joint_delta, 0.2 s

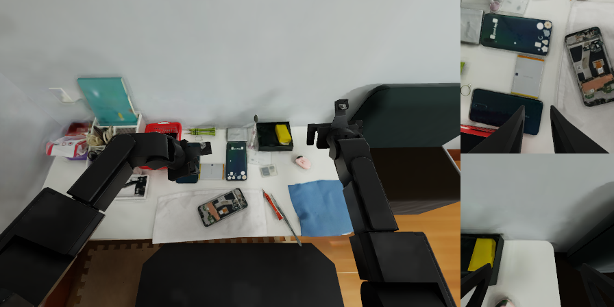R joints -7 10 1 -85 -1 -1 34, 615 -278 158, 85 -10 -52, -2 -99 15, 99. L joints 18 -25 -28 84 18 -57 -53, 492 130 114, 17 -41 -90, -98 -17 -11, 29. Torso joints 220. Base. Camera 217 25 669, 50 0 -86, 0 -100 0

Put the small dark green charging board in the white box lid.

R500500500500500500500499 L525505459488500454480501 B500500500
